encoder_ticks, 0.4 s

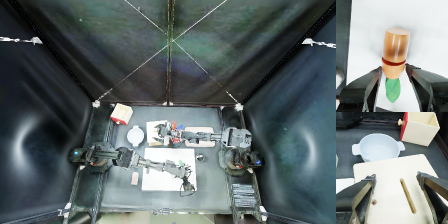R joints -17 17 22 -12 -15 -1, 152 88 129, 20 89 -41, 98 -14 17, 62. L joints -11 48 -39 5 72 57, -84 -114 36, 6 -15 -99, -34 93 -16, 35. Camera -167 5 1145, 42 -1 -91, 2 -100 2
1854,2241,2293,1916,1875,2033,62,1927,2591,1603,2109,2866,2695,35

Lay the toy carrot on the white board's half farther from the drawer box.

1854,2241,2293,1916,1875,2033,62,1927,2589,1599,2109,2870,2695,50
